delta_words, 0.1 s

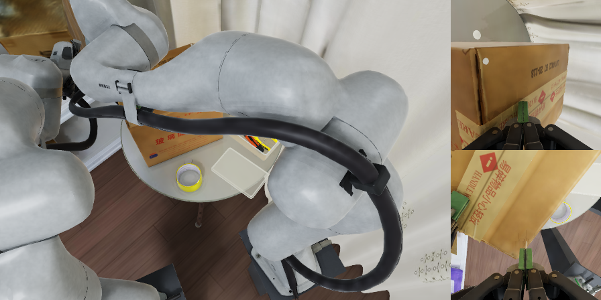R -221 715 494, 1 100 1, 87 -1 -49, 4. L -275 771 603, 70 60 39, 52 -80 29, 0. Camera 1055, 0 89 45, 100 0 0

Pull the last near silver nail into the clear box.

R right 51 up 14 away 7 ccw 6 close 4 L left 2 down 15 near 3 tipnear 1 tipleft 1 open 1
